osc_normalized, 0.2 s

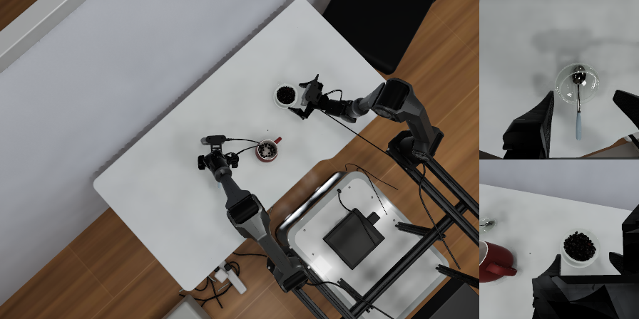R 417 -170 90, 72 27 -65, 35 -94 0, 99. L 443 228 47, -2 1 -100, -64 -77 1, 100. Camera 314 236 1364, 6 -6 -100, -68 -73 0

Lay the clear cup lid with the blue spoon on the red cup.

[-0.048, -0.016, 0.058, 0.003, -0.002, -0.005, -1.00, -0.001, 0.002, -0.033, 0.000, 0.000, 0.000, -1.00]
